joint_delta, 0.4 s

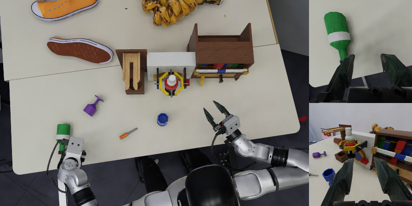R joints -2 -93 23 -59 67 -14 -38, 263 -105 205, 91 41 -9, 41 -91 0, 38. L joints 15 81 18 9 -29 37 -46, 226 410 53, 45 2 -89, -40 -89 -23, 50. Camera 140 118 1106, 19 -4 -98, -21 -98 0

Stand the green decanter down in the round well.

R500500500500500500500501 L513480544612511433479501
